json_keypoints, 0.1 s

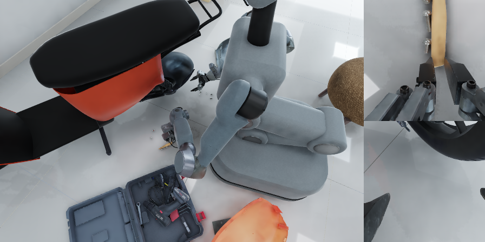R 285 -329 105, 77 23 -60, 27 -96 -2, 101. L 297 104 14, 11 9 -99, 67 -74 1, 14. Camera 94 626 1244, 13 -49 -86, -96 -27 1
{"right": {"points": [193.2, -355.9, 176.5, 269.3, -270.1, 106.3, 301.7, -387.1, 103.3]}, "left": {"points": [283.8, 92.7, 132.6, 308.3, 91.0, 13.9, 285.6, 116.2, 13.7]}}

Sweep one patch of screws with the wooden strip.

{"left": {"points": [290.3, 84.6, 154.0, 309.8, 88.4, 35.2, 296.5, 103.3, 35.2]}}
